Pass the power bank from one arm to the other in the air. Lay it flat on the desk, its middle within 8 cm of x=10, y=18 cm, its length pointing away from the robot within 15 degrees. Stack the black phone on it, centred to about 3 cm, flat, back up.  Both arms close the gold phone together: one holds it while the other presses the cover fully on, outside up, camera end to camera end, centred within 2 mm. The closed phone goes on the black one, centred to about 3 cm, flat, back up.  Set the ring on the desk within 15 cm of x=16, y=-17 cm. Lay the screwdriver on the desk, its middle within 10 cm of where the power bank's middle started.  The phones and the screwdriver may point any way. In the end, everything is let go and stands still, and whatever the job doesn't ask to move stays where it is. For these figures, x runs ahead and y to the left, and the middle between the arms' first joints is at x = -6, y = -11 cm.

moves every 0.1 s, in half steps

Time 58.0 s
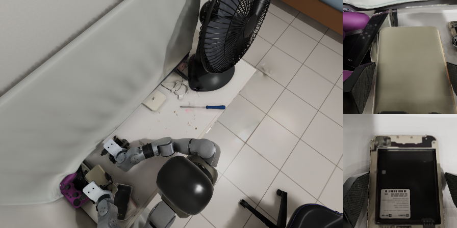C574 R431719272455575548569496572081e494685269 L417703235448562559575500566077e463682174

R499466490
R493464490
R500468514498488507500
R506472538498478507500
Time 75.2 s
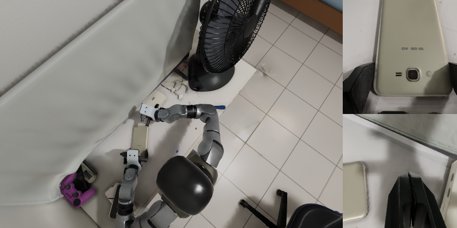C574 R463711313425560527531496595000e540683304 L458720269505564577600499495078e455691191

R537482553500548506500
R542484553500546506500
R551484556501546504500
R555482561501548504500
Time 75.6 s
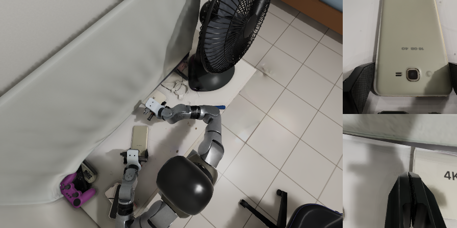C574 R471710322435559548557496582000e544684302 L458720269505564577600499495078e454691191

R557484557501544504500 L497470503
R557484554501540504500 L494440506
R551486545501532504500e523508489 L494424508
R554486545500530503500e526508489 L497426517511500500490
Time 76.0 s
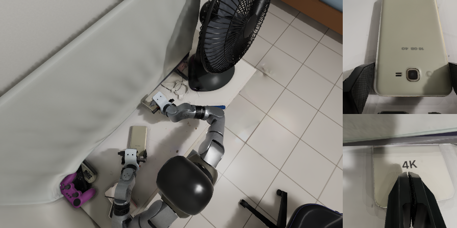C574 R481709330447558561575497567000e549684301 L457714268505567574600498494078e452689193

R562486548500532503500 L498440516511500500490
R567486550501532501500 L497448514510500502490
R567486550503530503500 L484456498510498502490
R568484548501528504500 L472468479508494500490
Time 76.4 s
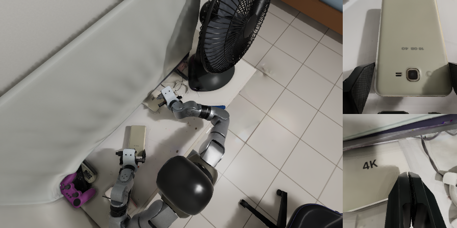C574 R492708337459559570585498552000e554684299 L456710266505568573600498496078e450686193

R572486550501526504500 L463472469511492500490
R553486538501520504500 L472464488516496502490
R551486537503518503500e520500489 L465462484517496506490
R560488540501518501500e523500486 L464462471517494506490
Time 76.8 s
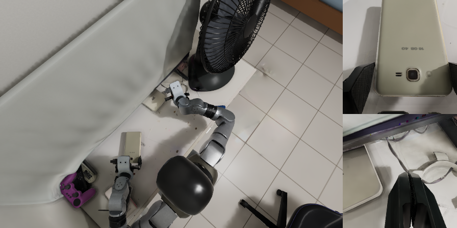C574 R502708343468559574591500541000e559683297 L451710258503569572600495500078e453682184

R577492546500520500500 L454466455515492507490
R557490537503516500500 L465456481517496509490
R557486537503514500500 L462452481520496512490
R564488538503514500500 L464458468517494509490e536494463
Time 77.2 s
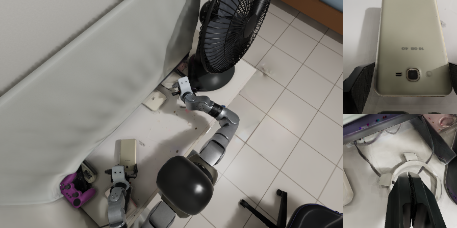C574 R513708349475560576595500532000e563682295 L447710249501569573600494504078e459678175

R580490543501518499500e523492486 L457466449512490510490
R556488533503512500500e513500490 L461458474515494513490
R559486533503512500500 L467460468514494514490
R568492534501512499500 L470466457514492512490
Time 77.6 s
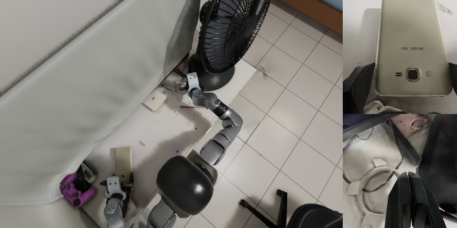C574 R523707355480561577597501524000e566681293 L443708239497568573599493510078e467677169

R582492540500514497500 L469470441511490512490
R560488531503510497500 L471466464511496514490
R533488518 L476468457511494514490
R513490507 L483474444510492513490
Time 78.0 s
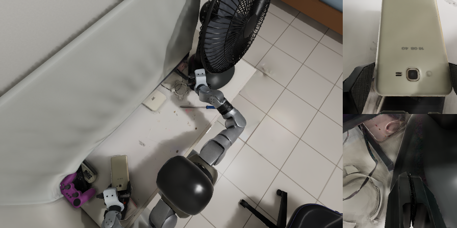C574 R531707359484561578598502519000e568679292 L441707229492566574599494516078e476677164

R508494506 L483478430508490512490
R510494504e497506500 L486474430505492514490
R508494503e497508500 L492476428505490514490
R506494503 L496480429504492513490
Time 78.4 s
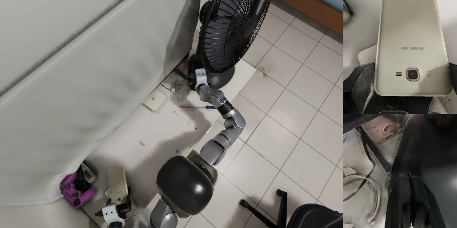C574 R532706359485560578598500518000e568680292 L441706215486565575597494524078e488677161

L499482432505492511490
L503484439503494511490
L504486446501494510490
L504492458501498510490
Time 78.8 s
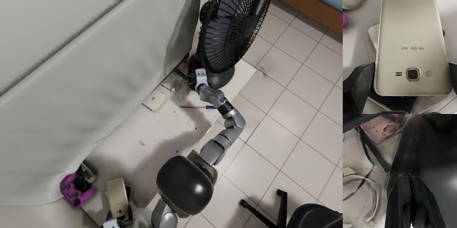C574 R532706359485560578598500518000e568680292 L443706204481564574596496529078e496677161

L502498468501498510490
L502500473500498508490
L502500482501500507490
L500502489
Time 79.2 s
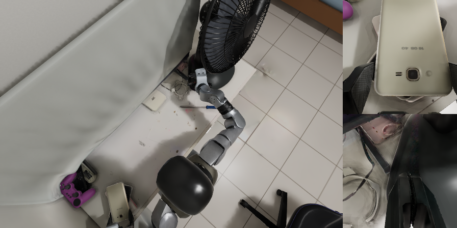C574 R532706359485560578598500519000e568680292 L444707200478564574595497531078e499677161

L499506496
L499506499
L499506499
L499506499
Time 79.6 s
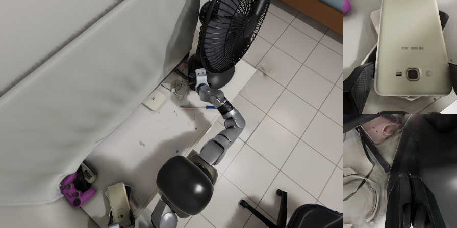C574 R532706359485560578598500519000e568680292 L444709200479564574595497530078e500678162

L497506500
L497504500
hold
L496494498
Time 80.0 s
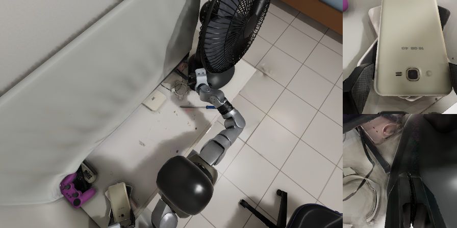C574 R532706359485560578598500519000e568680292 L444711200479563574595497530078e500679162

L496494498
L497494497
L499494499
L499494501
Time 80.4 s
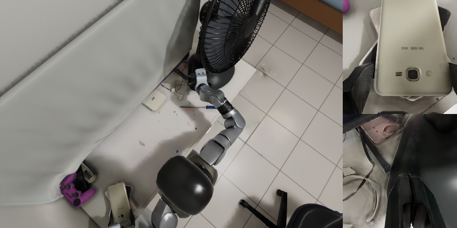C574 R532706359485560578598500519000e568680292 L444710200478563575595498530078e500679162

L500496500
hold
hold
hold
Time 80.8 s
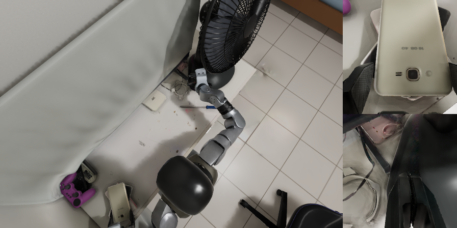C574 R532706359485560578598500519000e568680292 L444710200478563575596499529078e500679162

hold
R497506500
R494510500
R493514498
R494516497
